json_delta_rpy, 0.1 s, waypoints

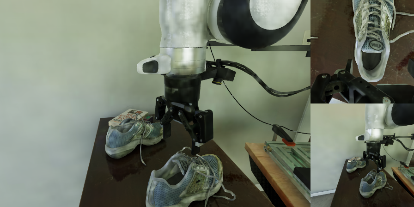R 434 17 159, -1 0 -100, -67 74 1, 88. Camera 468 382 393, 6 -94 -34, -100 -6 0

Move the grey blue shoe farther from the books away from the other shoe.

{"arm": {"position": {"x": 0.0, "y": 1.9, "z": 2.3}, "rotation": {"roll": 0.3, "pitch": -0.2, "yaw": 0.3}, "grip": 1.00}}
